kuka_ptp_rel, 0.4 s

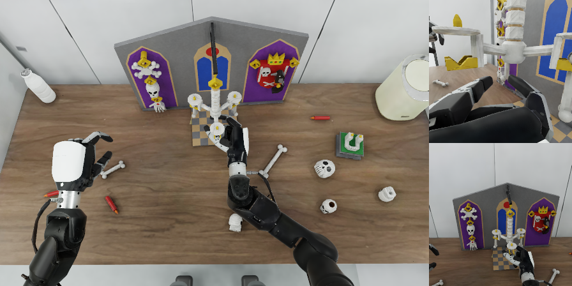R joints -31 -8 50 11 40 5 -53, 545 13 109, 47 88 7, 88 -47 1, 22, tips -8 133 177, -5 176 172, -12 129 110, -34 125 105, -51 127 109. L joints -2 43 -13 -26 36 25 2, 453 280 148, 52 -52 -68, 75 -10 66, 23, tips 52 134 169, 48 179 163, 41 131 105, 62 128 97, 78 128 96. Camera 149 0 849, 41 0 -91, -1 -100 0

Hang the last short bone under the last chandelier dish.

R: PTP_REL {A1 5.08, A2 -7.45, A3 0.38, A4 -7.63, A5 -6.28, A6 3.02, A7 -1.23}
R: GRIP(29.9)
L: PTP_REL {A1 -4.85, A2 -6.53, A3 4.56, A4 1.57, A5 12.69, A6 0.41, A7 -21.36}
L: GRIP(30.0)
